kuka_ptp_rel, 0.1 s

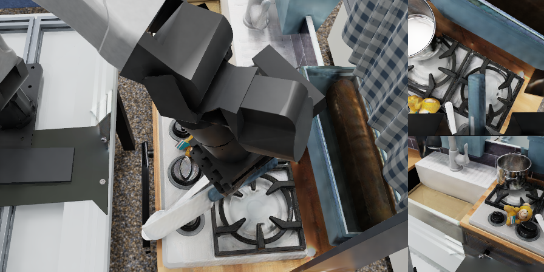R joints -28 102 76 -47 -13 -56, 328 -171 247, 36 7 -93, 47 -87 12, 20. Camera 280 -356 745, 4 46 -89, 100 -8 1

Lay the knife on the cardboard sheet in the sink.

PTP_REL {A1 1.43, A2 -5.31, A3 -4.05, A4 0.40, A5 -0.45, A6 -4.17}
GRIP(0.5)
